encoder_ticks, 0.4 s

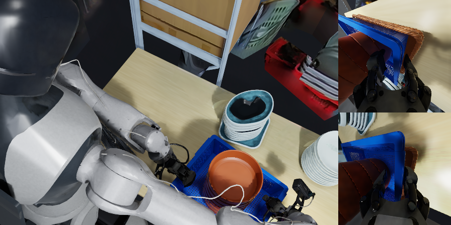R joints -51 -10 16 -41 40 -49 53, 291 -618 98, 41 45 -79, -11 -83 -54, 44. L joints 29 -112 12 -63 131 -39 2, 211 -324 102, 1 -61 -79, 11 79 -61, 44. Camera -134 -463 1277, 41 25 -88, 52 -85 0
1472,1939,2231,1580,2506,1486,2653,44,2373,776,2183,1331,3535,1607,2074,44

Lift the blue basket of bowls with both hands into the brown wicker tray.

1467,1984,2229,1566,2532,1481,2684,46,2356,835,2159,1223,3519,1556,2043,46
